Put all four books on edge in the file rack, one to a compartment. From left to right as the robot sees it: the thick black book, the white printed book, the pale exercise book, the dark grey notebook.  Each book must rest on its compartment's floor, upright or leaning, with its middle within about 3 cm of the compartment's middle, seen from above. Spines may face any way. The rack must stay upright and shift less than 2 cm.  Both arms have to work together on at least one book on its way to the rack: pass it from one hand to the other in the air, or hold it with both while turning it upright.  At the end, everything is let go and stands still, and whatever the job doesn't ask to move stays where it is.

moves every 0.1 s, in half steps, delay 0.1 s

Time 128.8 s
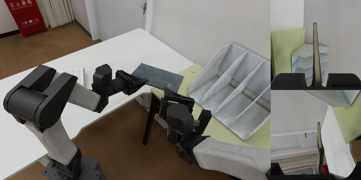C548 R529631358515520597492598481050 L515633379577515562506402516007

R496504561503494504500 L500504500
R494486564507494505500 L500504500
R495476559511496504500
R501478555511498502500
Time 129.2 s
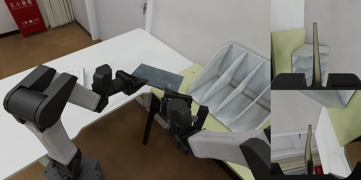C548 R530638366515525596493597476050 L515634379577516562506402517007

R498478539509498503460
R494476527509498503460
R491474518509498503463
R492486511504496499485 L500492500
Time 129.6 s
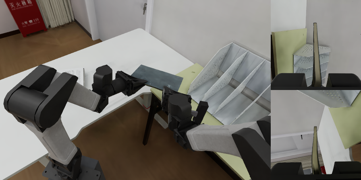C548 R531637370515523596491597478012 L515635379576518562507402519007

R491492509504496499493 L502490500
R491492509504496499493 L502490500
R493490509504498499493 L502490498
R495490509 L502490498
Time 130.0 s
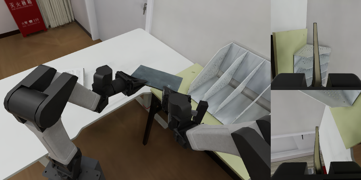C548 R531636371515522596491597479007 L514635379576518563507402519007

R495492507 L502490498
R497494505 L506496489502506500523
R496496501 L509502482500510500523
R494504499498496498493 L493514459495516505531
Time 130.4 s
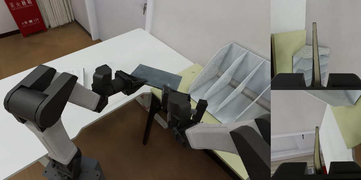C548 R531636371515522597492598479007 L514634380576516563506402517020

R495506497495496497493 L474534439486516512510
R495504497495496497493 L470540442484514513505
R516516483490498489493 L452560441481510521532
R539528467483502482493 L440574445480508529534
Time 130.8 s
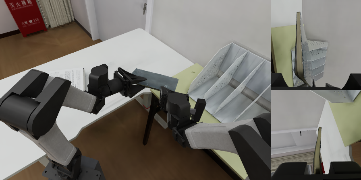C548 R529638371511524596495597476007 L512631374580514558507401514046

R556532457478504479493 L425586439477506536522
R570510446482506479493 L417590463476502540500
R573488448488508478493 L414590483474500543500
R572478446490508477493 L411586500474498543500
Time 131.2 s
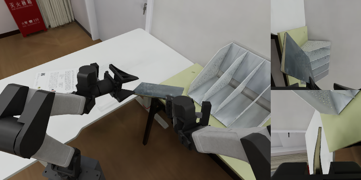C548 R536645365515535592508593463007 L502632371579520558517402511074

R556482459493506483493 L435570496477500534500
R551488461491506481493 L439558498481502533500
R547494462488506478493 L435558498481502535500
R550492458486506476493 L422554508482500537500
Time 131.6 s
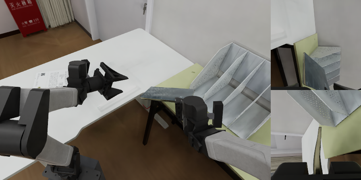C548 R544642359520538590517589458007 L491636376573532561531406512074

R543488467491506481493 L434554503481498531500
R548484468493508479493 L437564498477500532500
R548482470492508477493 L435570496473500533500
R553476467492510475493 L422566506475498536500
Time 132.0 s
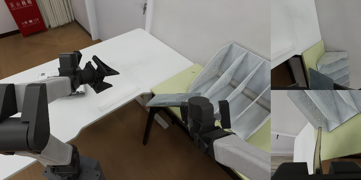C548 R549643354523543587528583451007 L480635383566539564544411509074

R549470476497510480493 L431560499476496530500
R549466478498510478493 L433560497477498532500
R549460480498510476493 L431564497475498532500
R555456477498510474493 L416564507475494536500
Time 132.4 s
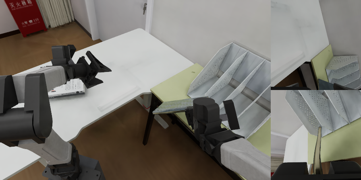C548 R555643349528547584537575445007 L470636389560547565555417509074

R548456482500512478493 L429560497475494530500
R548458482500512478493 L430562495475494532500
R549462478498510474493 L428564495473496533500
R556460473496512472493 L415562503473494537500
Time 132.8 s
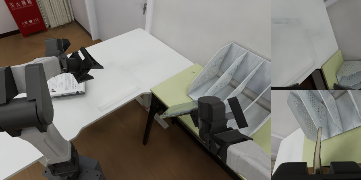C548 R560641346534548581545567441007 L459637395551554568566425510074

R551460480500512478493 L428560493475494530500
R549458480500512476493 L430558491475496530500
R551460478498510474493 L428560491473496531500
R556458473495512470493 L415562500473494535500
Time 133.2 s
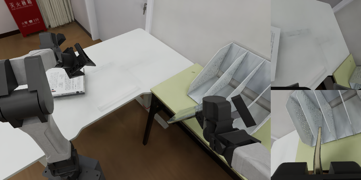C548 R565640342540548578552558437007 L448638401540560569576436511074

R549458478500512476493 L429560489474494528500
R549460478500512474493 L431560487474496528500
R551462476498510472493 L428560491475496530500
R558460472495512470493 L417558501475494534500
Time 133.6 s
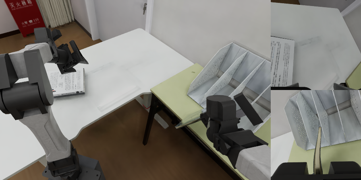C548 R570638339546548575558548434007 L438640407530564571584447513074

R551460478500512476493 L430556491476494528500
R551458478500512474493 L427560487474494528500
R551460476498512472493 L423564490475494530500
R556460471495512468493 L415566500475494532500
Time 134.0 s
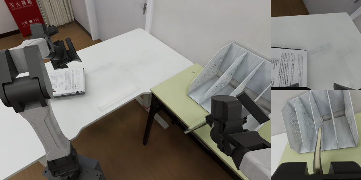C548 R576636336551547572563537432007 L427641414519566573590459514074

R549460476498512474493 L431566489474494526500
R550460474498512472493 L429566489476494526500
R554460471497512470493 L426568492476494530500
R560458468495512466493 L415570503479494534500
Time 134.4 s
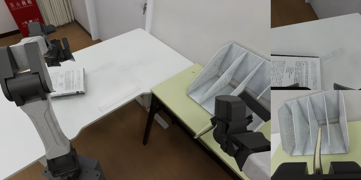C548 R581635333557545569567524429007 L417644419508569572594471517074

R550462474499512472493 L430564495478496528500
R548466472498512472493 L432568493478494526500
R546470472498510474493 L436568492478494524500
R548472470498512474493 L434568494479494524500
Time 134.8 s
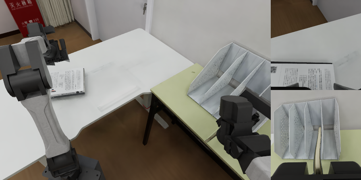C548 R586632330562541567569513428007 L407648423498569572597483519074

R544474471498512476493 L440570489479496522500
R535482476499512480493 L454562479478496516500
R531488479501512484493 L462560478478496512500
R529490479504514487493 L468556479479496507500
